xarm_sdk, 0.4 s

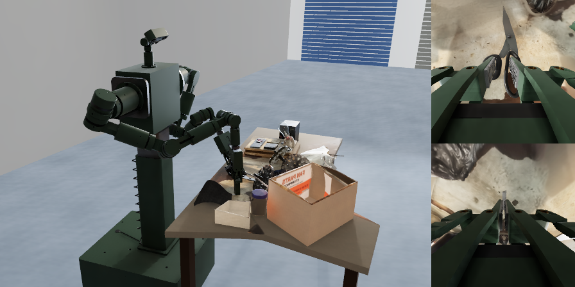R 471 -78 16, 5 2 -100, -53 85 0, 3. L 423 126 23, 55 -16 -82, -28 -96 0, 27. Camera 949 -1674 859, -32 88 -34, 94 34 0
right.set_servo_cartesian([470.9, -78.0, 16.4, -179.8, 3.1, -148.0])
right.set_gripper_position(32)
left.set_servo_cartesian([423.4, 126.0, 23.5, 180.0, -34.9, -16.4])
left.set_gripper_position(271)

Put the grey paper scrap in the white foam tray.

right.set_servo_cartesian([469.9, -78.4, 25.1, -179.9, 3.1, -148.1])
right.set_gripper_position(0)
left.set_servo_cartesian([423.3, 126.0, 23.4, 180.0, -34.9, -16.5])
left.set_gripper_position(163)
